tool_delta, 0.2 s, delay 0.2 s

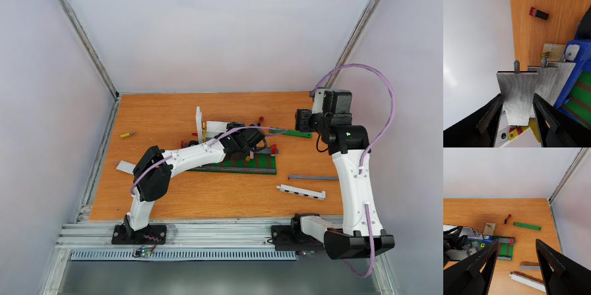R 284 597 488, -3 62 78, 100 1 4, 57. L 47 751 544, -8 49 87, -7 87 -49, 45. Camera 944, 0 85 52, 100 0 0

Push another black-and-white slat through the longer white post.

R500500500500500500499 L479501500498499499489
